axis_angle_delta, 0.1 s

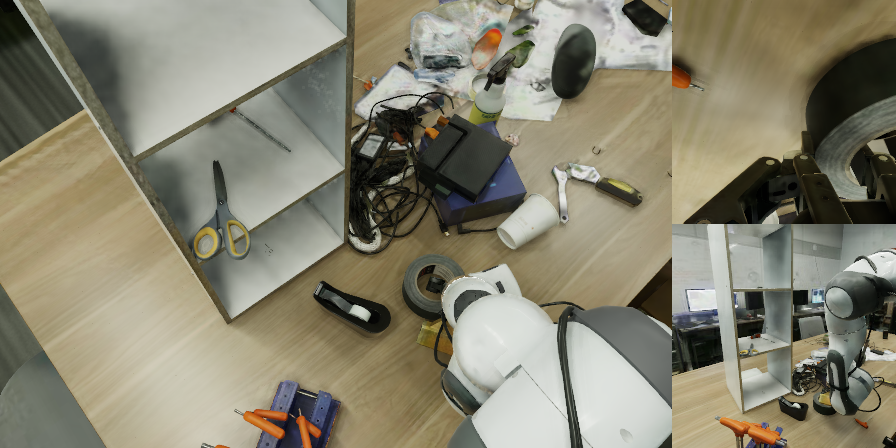R 506 -190 45, 24 -36 -90, 87 50 3, 31. Camera 361 236 1115, 35 -28 -89, -63 -78 -1

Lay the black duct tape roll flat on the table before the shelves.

position: 0.2 -0.1 -0.6; rotation: -0.23 -0.86 -0.46 0.3; gripper: 0.0
